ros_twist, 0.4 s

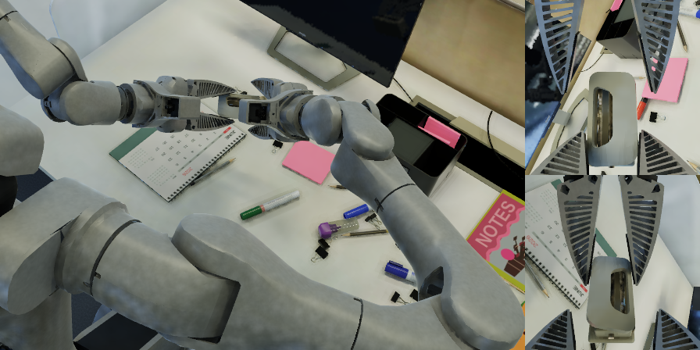R 506 -23 199, 39 64 -66, 66 30 69, 81. L 496 39 178, 74 -38 -55, -66 -30 -69, 51. Camera -159 -395 1074, 50 27 -82, 48 -88 1

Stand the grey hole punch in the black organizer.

right_twist: {linear: {x: 0.001, y: 0.001, z: -0.003}, angular: {x: 0.00, y: 0.00, z: 0.00}}
right_gripper: {position: 0.081}
left_twist: {linear: {x: 0.000, y: 0.000, z: 0.000}, angular: {x: 0.00, y: 0.00, z: 0.00}}
left_gripper: {position: 0.032}
